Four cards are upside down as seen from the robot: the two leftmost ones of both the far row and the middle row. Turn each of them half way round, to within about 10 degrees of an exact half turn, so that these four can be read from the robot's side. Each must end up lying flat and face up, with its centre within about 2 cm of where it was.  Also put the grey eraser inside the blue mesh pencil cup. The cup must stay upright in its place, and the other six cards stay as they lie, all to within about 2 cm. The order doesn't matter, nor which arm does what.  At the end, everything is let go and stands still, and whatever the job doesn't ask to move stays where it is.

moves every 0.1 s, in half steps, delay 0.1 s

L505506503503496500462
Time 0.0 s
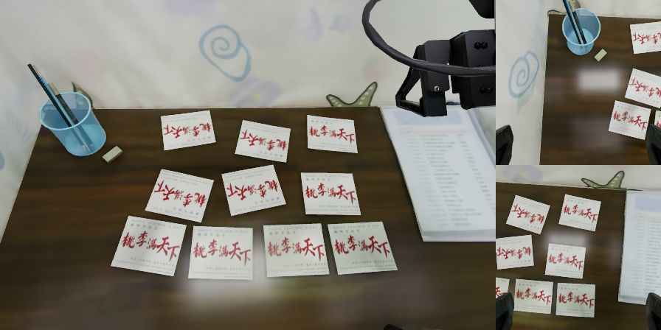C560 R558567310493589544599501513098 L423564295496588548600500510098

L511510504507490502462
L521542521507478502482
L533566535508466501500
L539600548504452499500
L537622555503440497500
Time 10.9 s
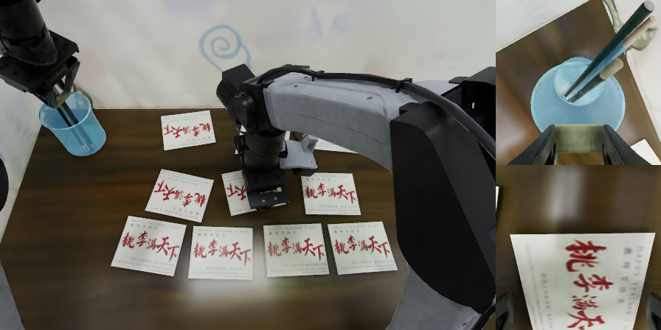C560 R510637314498600500522500402098 L423606339482598507540501591035

R503510495 L483502504508498527500
R505510493 L482512500504496526500
R506508492499500498500 L482518497500496521500
R506506492 L482518494499496514500
R508508491 L485514495498496510500
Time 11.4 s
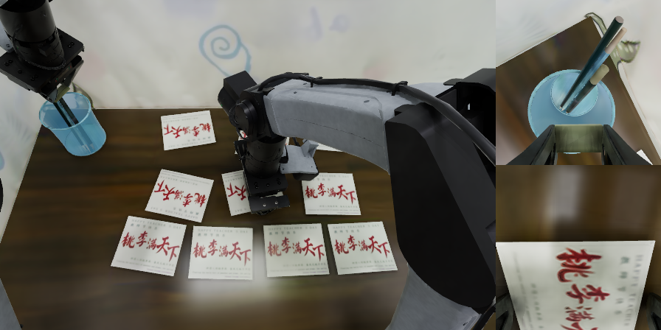C560 R511639313499600500522500402098 L422605341472595513542500591035

R508508491 L488510495498496507500
R508508491 L489510496498496504500
R508508491 L490510498
R508508491 L493510498
R508508491 L493508498
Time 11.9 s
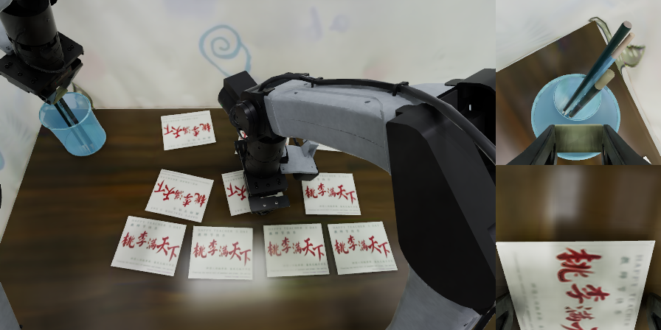C560 R511639313498600500522501402098 L421605340469594513541501591035

R508508491 L496506498
R508508491 L497502500
R508508491
R508508491
R510514484493500495500 L499508498
R513518478489500494500 L499514496497500500500
R511518480490500495500 L499528493
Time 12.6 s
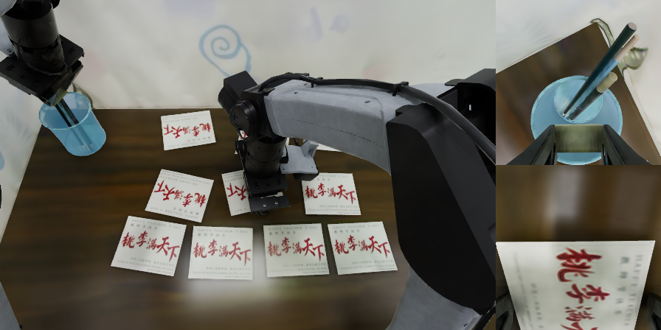C560 R511639313498600500522501402098 L421607340468594512540502592035

R511518482493500495500 L500536494
R511518482493500495487 L500544494
R511518480492500494487 L502542496
R511518482492500494493 L502534499
R511518482492500494500 L500528500
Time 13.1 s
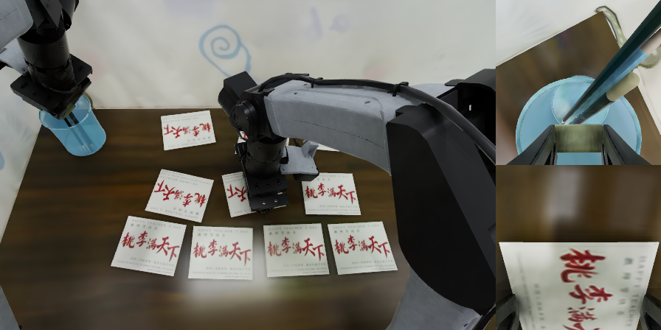C560 R511639313498600500522500402089 L421616340468594511540503592035

R511518482492500494500 L501518502
R511518482492500494500 L501512502501500502500
R506510492497500497506 L501508502
R500502500500500500500 L502506499
R494490511504500502500 L502500499500500500514
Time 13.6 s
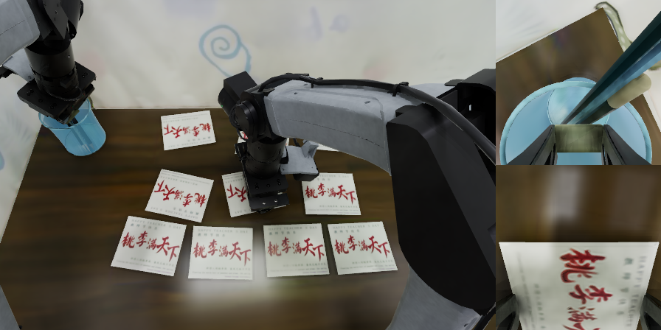C560 R511639313498600500522500402089 L421619340468594512540502592035

R485480526508500503500 L503498500500502500507
R486472523508500503500
R487464522507500505500
R490464516505500503500 L501492507504502499500
R492464515505500503500 L502484514507502499500
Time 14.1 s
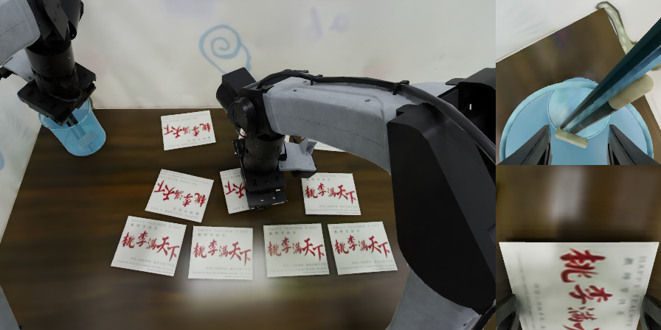C560 R510638314498600501522502402089 L421619340468594512540502592042

R492468515505500503500 L500466518508502501500
R493472514505500503500 L500448521510502499500
R493472514505500503500 L500426521510502499500
R493474514505500503500 L500418516507502499500
R492474515507500505500 L505422496503502500500
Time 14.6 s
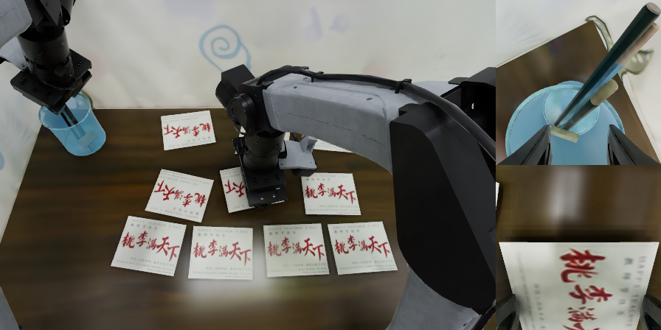C560 R510637314498600501522501402089 L421612342467593515540499592042

R492474515507500505500 L506432479499502498500
R495478512505500503500 L509442452494502500500
R497482508 L514436440499502498500
R500486506 L516440433502502499540
R500488503 L516456427499500498540
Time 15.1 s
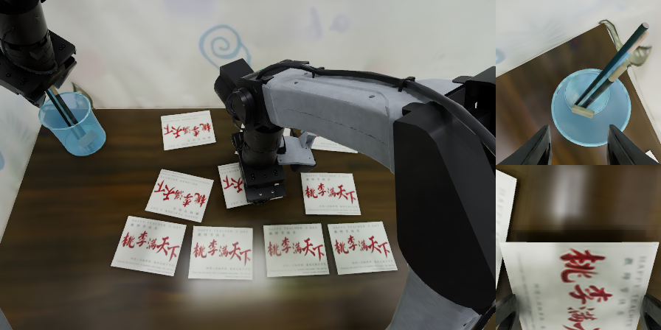C560 R509635316497600502522503402089 L421599334468594514540500592052

R500490503 L515480444496500498536
R501494502 L513494460494500500517
L510504478494500500508
L509506486494502500500
L506506492
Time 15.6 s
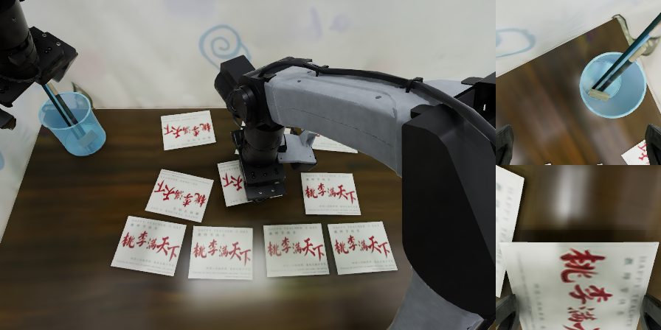C560 R509634316496600503522504403089 L423594326468594515540499592098

L505504493
L505502493
L505502493
L506502495
L503502497
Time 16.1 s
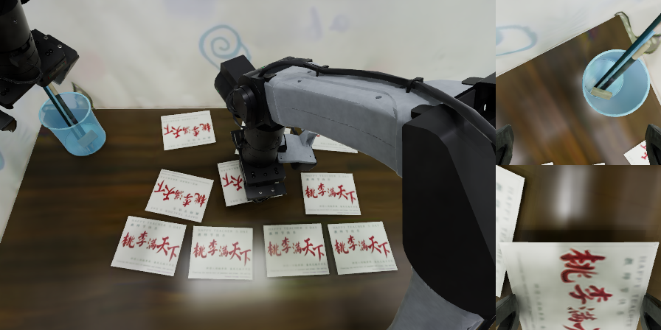C560 R509634316496600503522504403089 L423594325468594514540500592098

hold
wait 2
R499500498502484499500
R499500498502470499500
R499498496502432496500
R499498493500400494500
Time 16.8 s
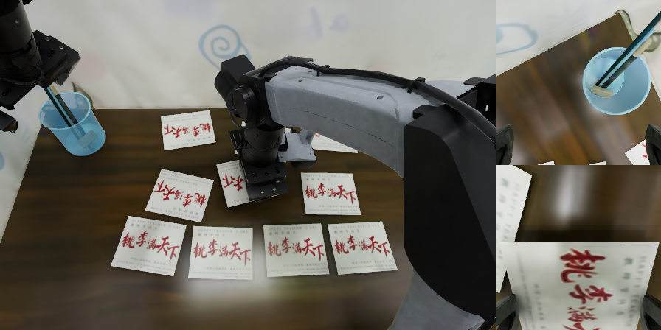C560 R509633316496600504530505405089 L424594325468594513540501592098

R499498490501372492500
R495496491502354493500
R492496491502346493500
R491496489502340493500
R489498491502338493500
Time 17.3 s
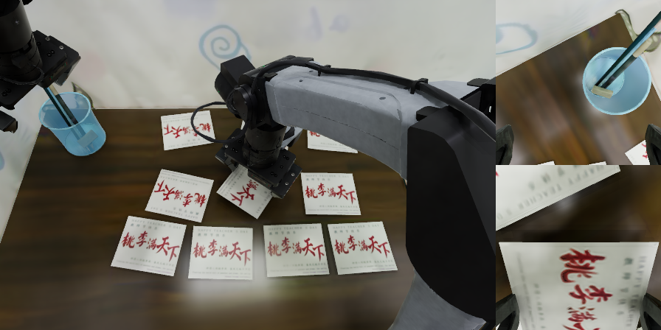C560 R509633315498600501588502452089 L424594325468594513540501592098

R491498492503336495500
R491498492502336496500
R492498491500336494500
R492504488500336494500
R488506489500336497500
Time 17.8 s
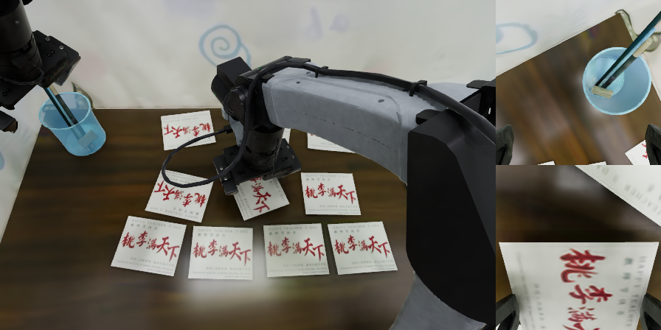C560 R509632313500600500589500546089 L424594325468594513540501592098

R491512487499336496500
R494518481496336495500
R496526480495352494500
R497532479493366495500
R497538481495404497500
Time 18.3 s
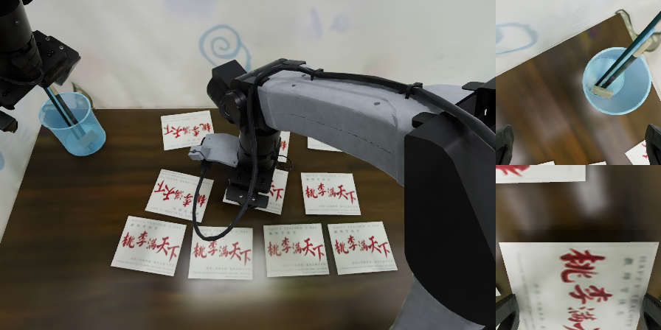C560 R508633312501600501515499599089 L424594325468594513540501592098

R497544484495436497500
R498542486495462497500
R497540487493478498500
R498536486493488498500
R498536483492492497500
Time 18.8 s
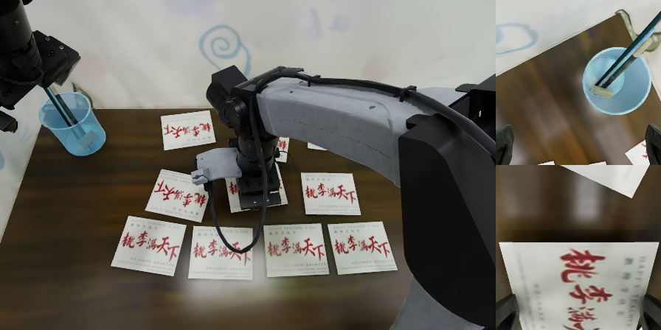C560 R507635313500600504482497598089 L424594325468594513540501592098

R500534482492494497514 L509502498499510498500
R501534483492496497510 L515502495500522497500
R490522495494496500506 L533506490500554494500
R482512507500496503500 L552506489501582492500
R481502514501498504500 L572514482495614491500
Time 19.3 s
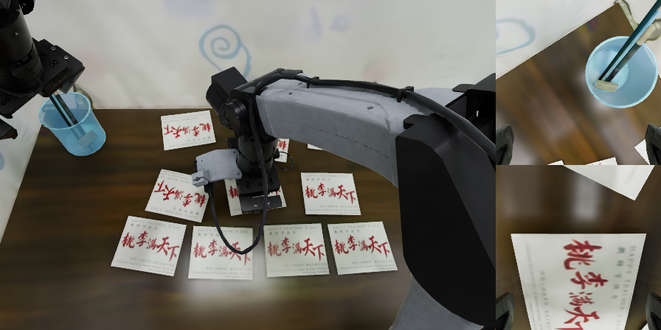C560 R507635313500600503480497598097 L425596323471594516552502586098

R477494520505498506500 L588524482489636491500
R480482526505500506500 L596536480483650493500
R484472527504502505500 L601544482482658494500
R497466548501512504500 L601546482483660496500
R510470563500522503500 L599542483485662498500
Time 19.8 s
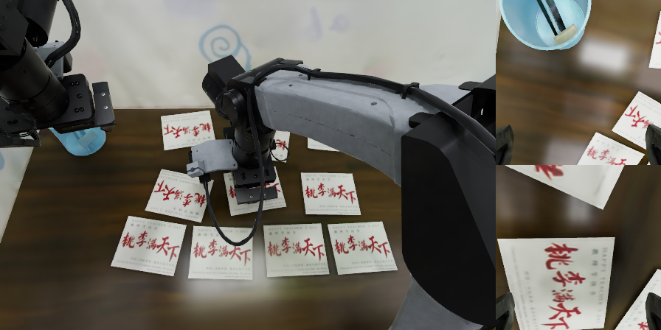C560 R505631317497600508480492598097 L439602317492597521598504521098

R530488580492534499500 L599540483487660501500
R549506584485544495500 L598544481487660503500
R547520594486548496500 L595554475485660507500
R540524598490548498500 L590562472482658510500
R527532583494540500500 L587562472485656513500
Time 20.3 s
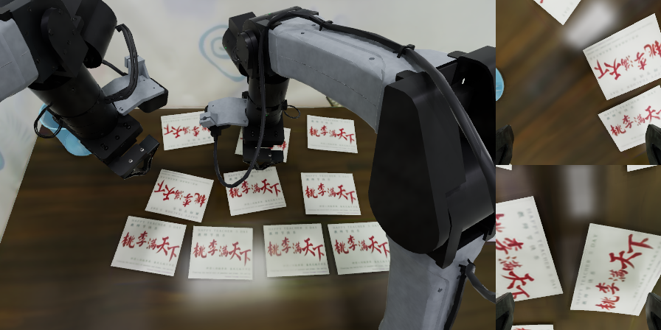C560 R512627333501600503501497600097 L456608314505599513571506430098

R522540565496534498500 L583562473489652515500
R513548536494522500500 L569568482493632514500
R509552519494516500500 L553576491493612514500
R505546509496510501500 L531584505495576510500
R504540507497508500500 L518588508495550507500
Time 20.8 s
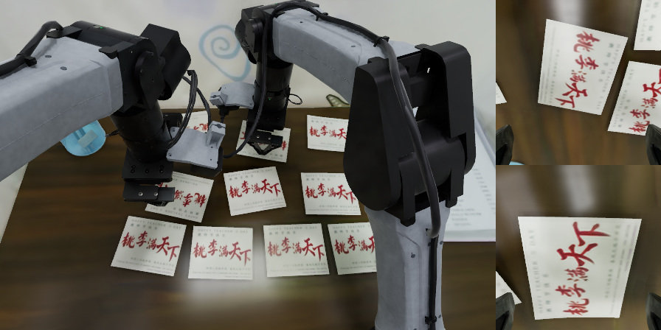C560 R515632343502600502516498599097 L471619310502600504495504400098

R507536499494506500500 L508580509495528504500
R509536495492506499500 L507572505494516502500
R509536492492506499500 L508558501493510501500
R509534495492506499500 L507550499494506500500
R509534495492506499500 L507538499494504500500
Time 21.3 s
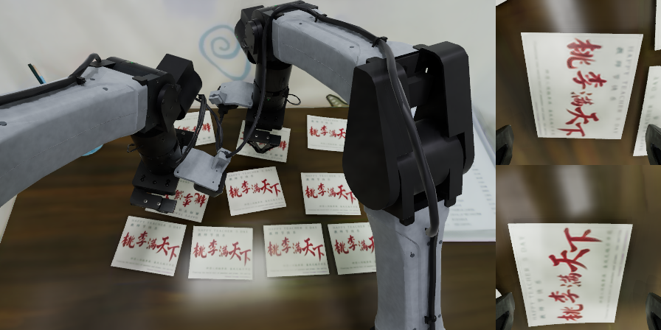C560 R514633344501600503516496599097 L472630311500600504480504402098

R509532495492506499500 L509532498
R506526495493506498500 L507528499
R502516496 L507526499
R497506497 L508524501
L508524501
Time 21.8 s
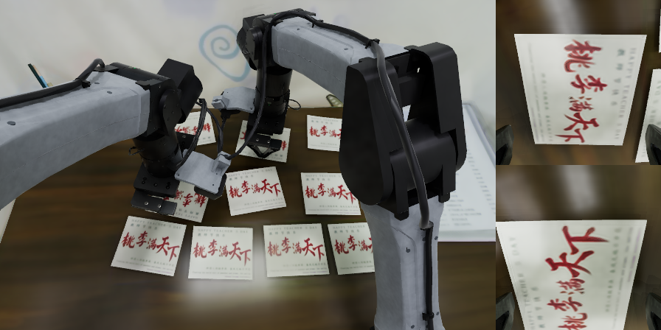C560 R516636343503600500519499598097 L471632311500600503480503402098

L508524501
L507518499
L507508499
L507502499
L506502500
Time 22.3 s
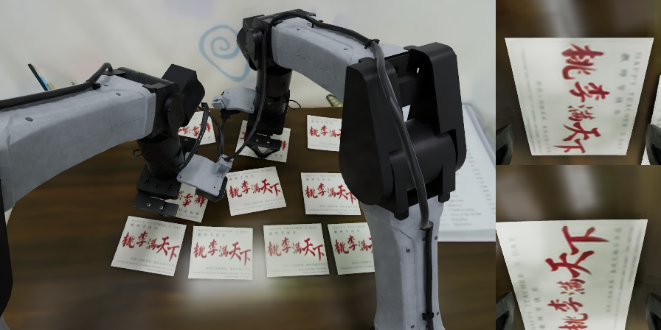C560 R516637343503600500520500598097 L472634311499600501479501402098

L504502499
hold
hold
hold
hold
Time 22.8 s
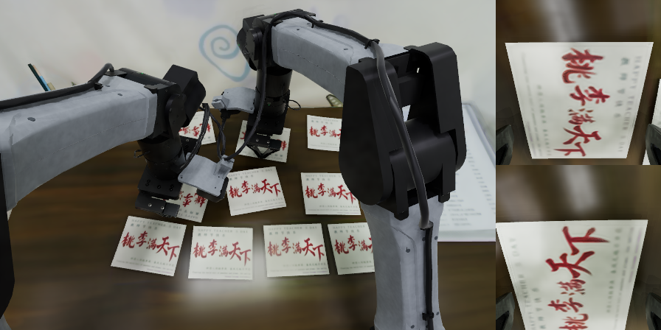C560 R516637343502600500520500598097 L472635311500600501479501402098

hold
R500504497 L500506497
R500510494498500501500 L498512494500502500500
R502512493 L496516490
R501510492497500503500 L496518490
R501508492 L498516491
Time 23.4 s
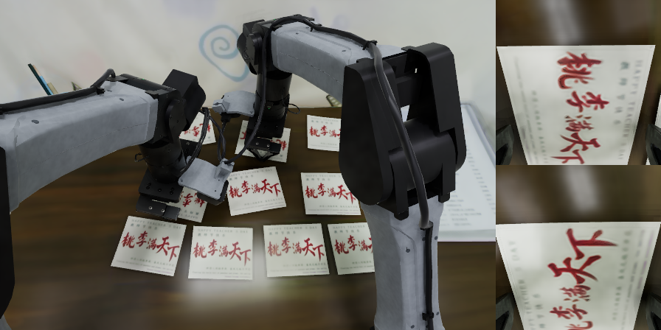C560 R516639342502600499520501598097 L472637311500600501478502402098

R499508490496500501500 L498514491
R502510487 L496510490
R501510486 L496506490
R501510486 L496506490
R501510486494500500500 L496506490
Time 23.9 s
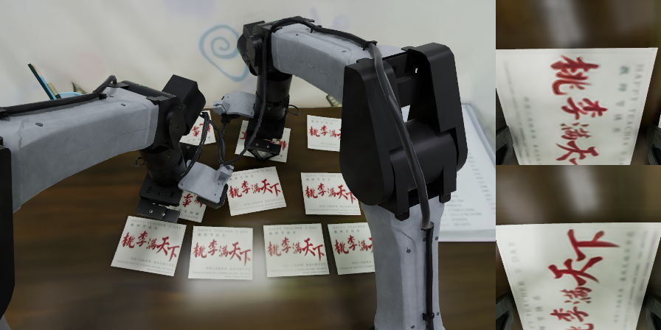C560 R516639342502600499520500598097 L472638310501600502478502402098

R501510486494500500500 L496506490
R502510487494500500500 L496506490
R504510486494500500500 L496506490
R502510487494500500500 L496506490
R502510487494500500500 L496506490
R502510487494500500500 L496506490
R502510487 L493514482491500502500
R502510490 L490520474487500503500
R504522486493500498500 L492520475489500502500
R507532481489500496500 L492520478490500504500
R507532481489500496487 L492520478490500504487
R507532481489500496487 L492520478490500504487
R506532479487500498493 L491518481491500502493
R506532479487500498500 L493518482491500502500
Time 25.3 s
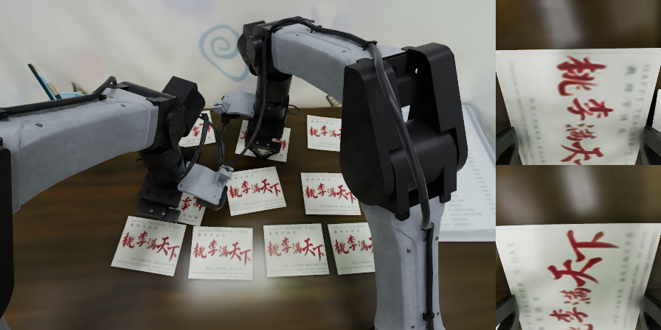C560 R516639343502600500520500598089 L472638309501600500478501403089

R506532479487500498500 L493518482491500502500
R506532479487500498500 L493518482493500504500
R506532479487500498506 L493518482491500502506
R506532479487500498500 L493518482491500502500
R506532479487500498500 L493518482491500502500
R506530479487500498500 L493518482491500502500
R506530479487500498500 L493518482491500502500
R506530479487500498500 L493518482491500502500
R506530479489500496500 L493518482491500502500
R504530480489500496500 L493518482491500502500
R504516489493500498500 L496510490496500501500
R502502499500500500500 L499500496498500501500
R496492511504500502500 L505490512504500499500
R491480521508500503500 L511478528509500498500
R491476521508500503500 L511474528509500498500
R491470521508500503500 L511468528509500498500
R493458517508512503500 L507462520507488499500
R494450511505522503500 L506456516506476498500
R497450500503558500500 L502458509503438497500
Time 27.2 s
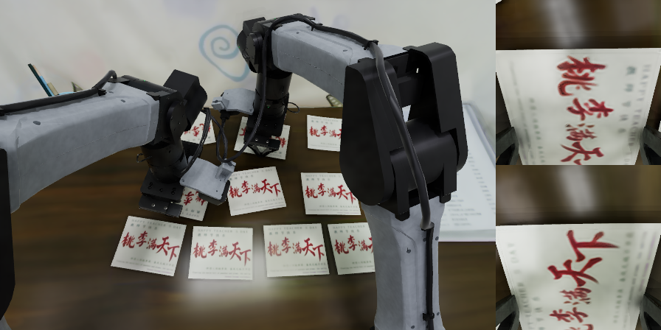C560 R515638344501600501522499598089 L473636311501600502479502402089

R498448494503590500500 L501460504503404497500
R501454492502622499500 L501462502502372499500
R500452494502642496500 L501462502503354500500
R497452503505652496500 L504462510507342499500
R492458509506656498500 L505464515508336501500
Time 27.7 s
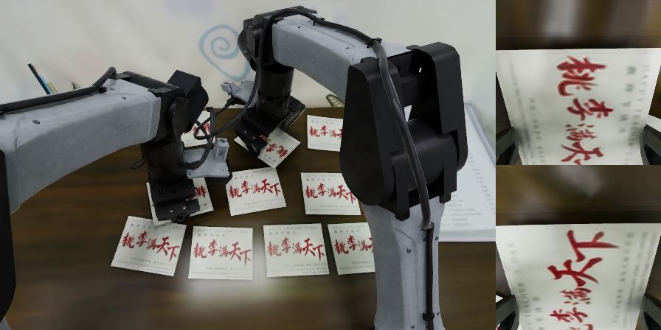C560 R517635339504600493574502567089 L472635308499600497538498407089

R492468509504658499500 L507464518510334499500
R492474509502660499500 L507464520510332499500
R492478509500662500500 L507466520510332499500
R494482511500662503500 L508466522510332499500
R496486514498662504500 L507470520508332501500
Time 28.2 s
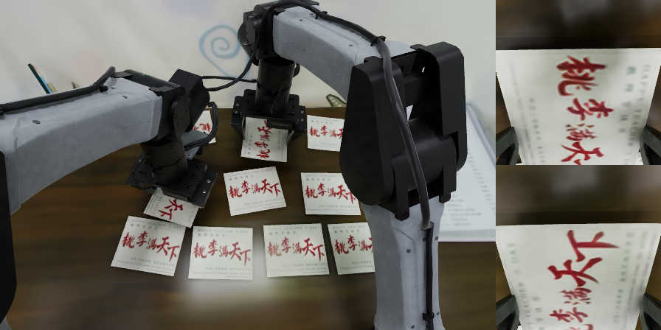C560 R515632338499600490598499479089 L473635307499600497598501480089

R501488513497662505500 L509474519508332501500
R504492505494662502500 L506482516507332502500
R507492496493662501500 L503490513505332503500
R505486506498648501500 L501496513504346502500
R502478517505634503500 L501504513503360503500
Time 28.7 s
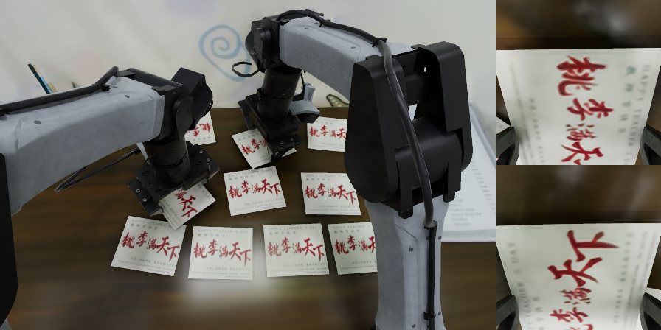C560 R514637338490599490538495408089 L474634307499600497571503570089

R503476519508598503500 L499512511504398502500
R506482516508566503500 L498518510503430503500
R508484512507538502500 L497516505503458503500
R509484511506522500500 L494516502501476504500
R511484506504512499500 L494510500500486503500
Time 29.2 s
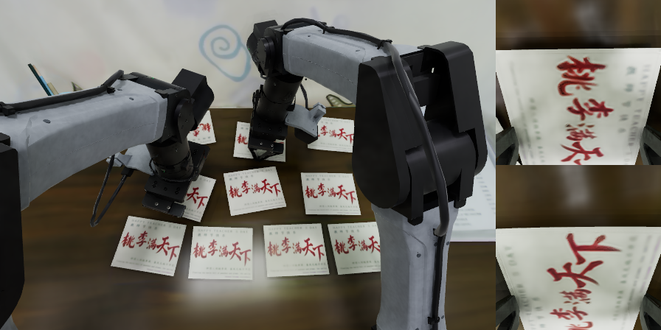C560 R512638341485599500490498401089 L476636309500600500528500596089

R511482504504508499500 L493506498498490504500
R513482502504506499514 L493504498498492504514
R513482502504504499510 L492504499500494506510
R513482502503504497506 L492502499501494504506
R512482505 L492500499501494504500
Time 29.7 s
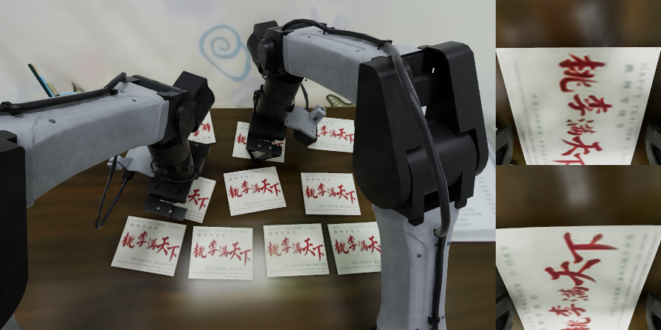C560 R512638341485599500487498401097 L476637309500600499525500597098

R512482505 L494500500
R509482508 L494500500
R500472516508500501500 L499490514506498500500
R493462525513500502500 L505478527510500499500
R489460530514500504500 L509472532511500498500
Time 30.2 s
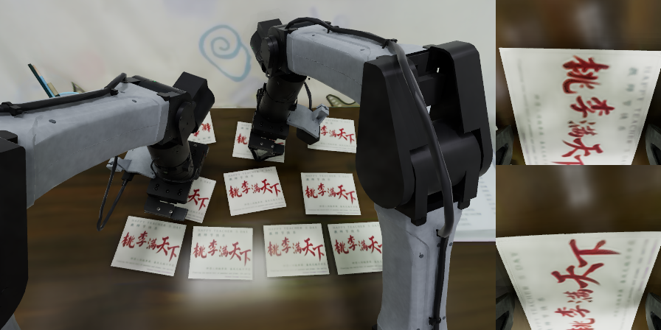C560 R513638342485599501485499401097 L476637309500600499522501597098

R486458536515500505500 L513466536513500497500
R494446527514490504500 L511456540513498497500
R505436515513482502500 L510448542512494495500
R533422490510460494500 L504446560513486497500
R556416470508442485500 L498452574513476499500
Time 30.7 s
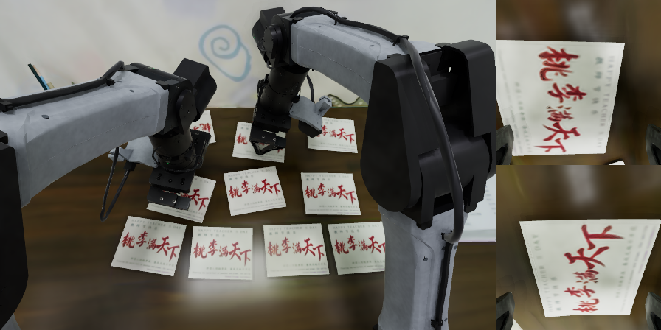C560 R514632343484599503488501401097 L478633314502600504521496598098

R593416451508422469500 L489466603518464503495
R621426435507408457500 L479480622522456507495
R633434430509400452500 L471488631524450506491
R631436434512396453500 L471488631525450505491
R616440444514402458500 L475490614523458502491
